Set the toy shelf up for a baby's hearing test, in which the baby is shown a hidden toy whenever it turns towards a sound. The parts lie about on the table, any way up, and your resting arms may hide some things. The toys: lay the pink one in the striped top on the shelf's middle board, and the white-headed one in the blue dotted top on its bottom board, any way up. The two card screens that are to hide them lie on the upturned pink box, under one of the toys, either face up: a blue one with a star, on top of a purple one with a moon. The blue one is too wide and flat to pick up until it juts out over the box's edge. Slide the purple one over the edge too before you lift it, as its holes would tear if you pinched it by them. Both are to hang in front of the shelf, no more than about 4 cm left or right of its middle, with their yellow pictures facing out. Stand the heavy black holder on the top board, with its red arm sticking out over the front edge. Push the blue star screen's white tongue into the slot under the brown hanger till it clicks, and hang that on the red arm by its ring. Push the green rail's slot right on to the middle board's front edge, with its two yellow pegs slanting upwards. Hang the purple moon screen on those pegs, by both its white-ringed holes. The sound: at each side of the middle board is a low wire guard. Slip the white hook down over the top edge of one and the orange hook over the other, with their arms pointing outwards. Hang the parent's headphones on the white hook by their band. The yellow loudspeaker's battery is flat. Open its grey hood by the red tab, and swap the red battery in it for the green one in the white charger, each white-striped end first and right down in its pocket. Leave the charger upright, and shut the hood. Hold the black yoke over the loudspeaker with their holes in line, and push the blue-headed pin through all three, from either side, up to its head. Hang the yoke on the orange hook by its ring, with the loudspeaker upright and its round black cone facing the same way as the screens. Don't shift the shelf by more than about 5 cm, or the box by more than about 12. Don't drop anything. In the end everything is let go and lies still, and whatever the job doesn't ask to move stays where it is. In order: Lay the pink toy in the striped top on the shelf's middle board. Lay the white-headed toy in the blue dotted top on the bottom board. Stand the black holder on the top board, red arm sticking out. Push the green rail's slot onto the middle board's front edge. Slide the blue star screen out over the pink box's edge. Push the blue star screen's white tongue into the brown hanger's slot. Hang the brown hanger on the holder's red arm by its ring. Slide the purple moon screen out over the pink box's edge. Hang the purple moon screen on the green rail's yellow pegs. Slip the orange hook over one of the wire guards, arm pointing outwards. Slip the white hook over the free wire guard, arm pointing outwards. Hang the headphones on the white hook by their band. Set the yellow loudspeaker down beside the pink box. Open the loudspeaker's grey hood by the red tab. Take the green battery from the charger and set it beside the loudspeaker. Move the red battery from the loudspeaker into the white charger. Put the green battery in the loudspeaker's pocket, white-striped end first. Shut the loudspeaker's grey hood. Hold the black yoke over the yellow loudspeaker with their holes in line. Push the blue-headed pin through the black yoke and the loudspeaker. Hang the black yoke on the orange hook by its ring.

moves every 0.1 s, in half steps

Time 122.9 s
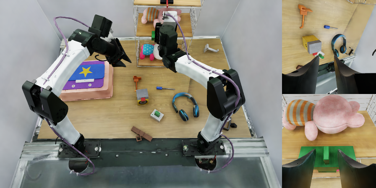C561 R527649421505510599600500495043 L483659379544580541580444523030

R504504494
R502508496
R502512500
R500512500
